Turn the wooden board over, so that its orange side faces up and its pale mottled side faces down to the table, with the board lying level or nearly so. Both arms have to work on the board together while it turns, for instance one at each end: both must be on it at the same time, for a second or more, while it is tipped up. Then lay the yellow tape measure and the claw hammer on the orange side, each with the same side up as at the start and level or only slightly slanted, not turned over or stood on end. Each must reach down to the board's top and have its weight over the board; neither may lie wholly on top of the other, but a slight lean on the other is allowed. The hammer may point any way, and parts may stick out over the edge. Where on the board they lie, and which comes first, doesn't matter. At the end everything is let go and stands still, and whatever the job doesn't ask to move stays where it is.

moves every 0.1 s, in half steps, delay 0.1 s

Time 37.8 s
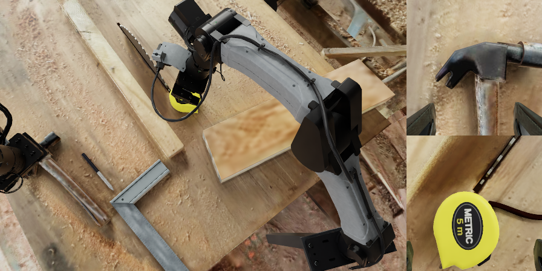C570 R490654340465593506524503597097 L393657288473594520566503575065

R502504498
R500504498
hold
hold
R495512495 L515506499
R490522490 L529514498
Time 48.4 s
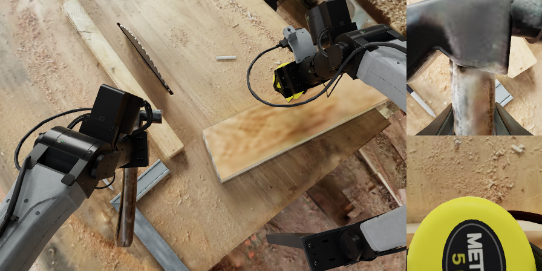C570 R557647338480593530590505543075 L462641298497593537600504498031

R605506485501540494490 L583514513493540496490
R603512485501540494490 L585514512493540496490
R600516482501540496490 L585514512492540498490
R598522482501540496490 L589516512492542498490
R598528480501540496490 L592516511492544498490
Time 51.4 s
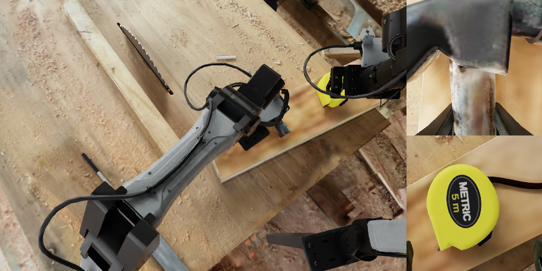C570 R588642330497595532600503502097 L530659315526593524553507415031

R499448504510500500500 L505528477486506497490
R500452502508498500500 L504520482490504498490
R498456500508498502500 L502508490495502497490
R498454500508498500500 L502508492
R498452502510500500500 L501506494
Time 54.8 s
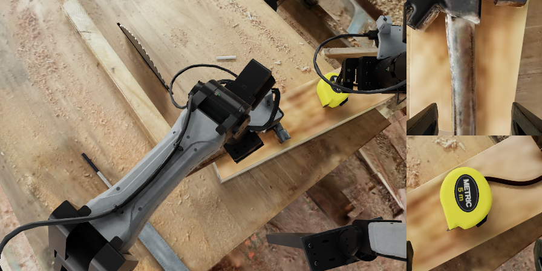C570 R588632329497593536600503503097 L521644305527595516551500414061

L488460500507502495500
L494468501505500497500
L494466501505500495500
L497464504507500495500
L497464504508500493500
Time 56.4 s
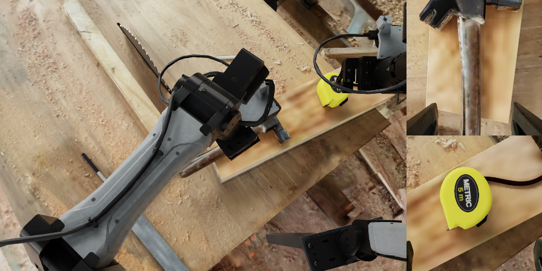C570 R588632329497593536600503503097 L519639305529594519551502414061

L500506500
L500504498
L500504498
L500504498
L500506500
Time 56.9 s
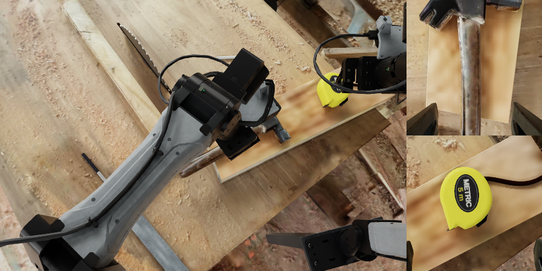C570 R588632329497593536600503503097 L519639305529594519551502414061

L500504500
L500504498
L500504500
L500504500
L500504500
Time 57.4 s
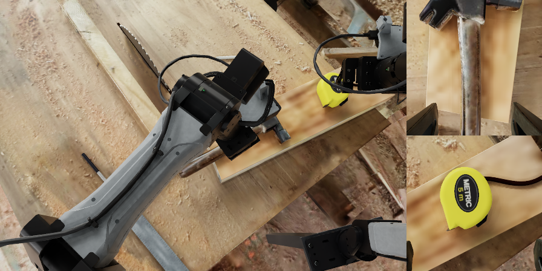C570 R588632329497593536600503503097 L519639305529594519551502414061

L500504498
L500504500
L500504500
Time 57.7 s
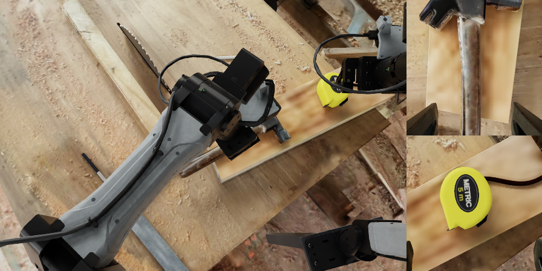C570 R588632329497593536600503503097 L519639305529594519551502414061

L500504500
L500504500
L500504498
L500504498
L500504500
done
